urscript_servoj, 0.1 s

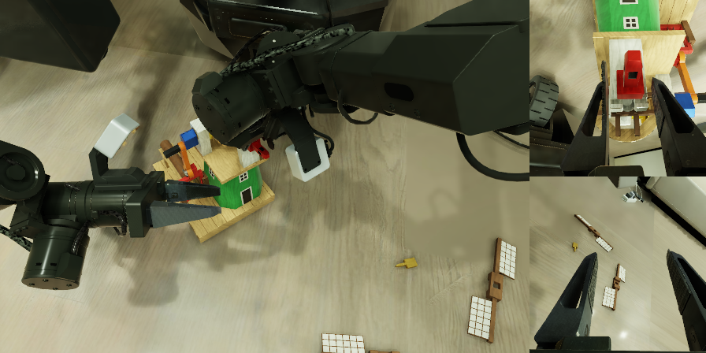R joints 35 108 -92 10 57 -130, 299 36 245, -27 96 1, 80 21 57, 54. L joints -61 96 -46 -14 39 -81, 163 57 214, -19 -24 -95, 76 -65 1, 31. Camera 516 163 642, -56 -14 -82, -25 97 0
servoj([0.6027, 1.8892, -1.6102, 0.1831, 0.9982, -2.2735]) # right
rq_move(119) # right
servoj([-1.0702, 1.6805, -0.8002, -0.2427, 0.6747, -1.4153]) # left
rq_move(177) # left

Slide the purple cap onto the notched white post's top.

servoj([0.6022, 1.8882, -1.6097, 0.1829, 0.9970, -2.2735]) # right
rq_move(120) # right
servoj([-1.0887, 1.6631, -0.7991, -0.2224, 0.6925, -1.4256]) # left
rq_move(175) # left
